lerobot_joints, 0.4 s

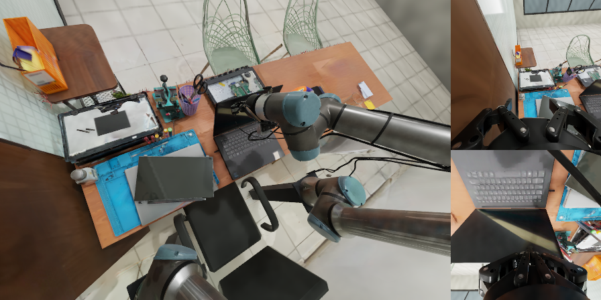R joints 112 -89 122 -155 -104 20, 497 -129 215, 57 -2 -82, 4 100 0, 0. L joints -47 -51 -108 -85 66 -136, 380 429 462, 56 -3 -83, -9 -100 -3, 88. Camera 268 168 716, 16 -32 -93, -44 -87 22
{"right_j1.pos": 111.6, "right_j2.pos": -88.5, "right_j3.pos": 121.7, "right_j4.pos": -155.4, "right_j5.pos": -103.6, "right_j6.pos": 20.2, "right_grip.pos": 0, "left_j1.pos": -46.7, "left_j2.pos": -51.1, "left_j3.pos": -108.2, "left_j4.pos": -85.4, "left_j5.pos": 66.3, "left_j6.pos": -136.1, "left_grip.pos": 100}

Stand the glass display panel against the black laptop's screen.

{"right_j1.pos": 113.6, "right_j2.pos": -95.7, "right_j3.pos": 127.9, "right_j4.pos": -155.9, "right_j5.pos": -101.1, "right_j6.pos": 28.5, "right_grip.pos": 0, "left_j1.pos": -46.7, "left_j2.pos": -51.1, "left_j3.pos": -108.2, "left_j4.pos": -85.4, "left_j5.pos": 66.3, "left_j6.pos": -136.1, "left_grip.pos": 100}
